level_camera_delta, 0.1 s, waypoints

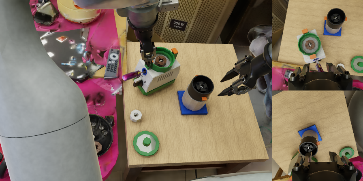R 336 673 438, -32 94 10, -29 0 -96, 47. L 122 674 519, 21 97 12, 23 7 -97, 43. Camera 869, 12 85 51, 99 -14 0

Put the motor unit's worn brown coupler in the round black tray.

R500500500500500500499 L515502521497514494501
